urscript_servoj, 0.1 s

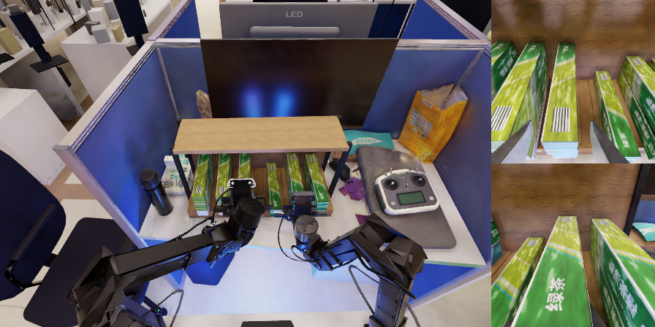R joints 38 106 33 68 42 3, 396 -127 125, 99 -4 -11, -4 -100 2, 34. L joints -50 86 55 6 -49 -18, 356 55 213, 94 -3 -33, -3 -100 1, 53. Camera -84 36 849, 66 1 -75, -1 -100 -3
servoj([0.6632, 1.8566, 0.5711, 1.1944, 0.7302, 0.0583]) # right
rq_move(158) # right
servoj([-0.8712, 1.5093, 0.9665, 0.1126, -0.8574, -0.3203]) # left
rq_move(100) # left

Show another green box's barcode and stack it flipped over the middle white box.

servoj([0.6635, 1.8553, 0.5760, 1.2120, 0.7337, 0.0518]) # right
rq_move(184) # right
servoj([-0.8703, 1.5082, 0.9653, 0.0960, -0.8513, -0.3214]) # left
rq_move(98) # left
